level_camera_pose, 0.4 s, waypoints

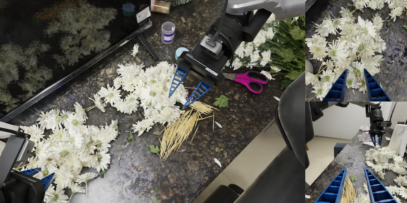R 64 517 271, -59 19 -79, -81 -9 58, 39. L -256 583 104, 21 84 50, 95 -6 -31, 34. Camera 675, 0 89 45, 100 0 0
R516629318441519421419491558039 L436646276521584550595494469034

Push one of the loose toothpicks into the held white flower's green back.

R516629318441519421419491558040 L436648277521584550595494469033
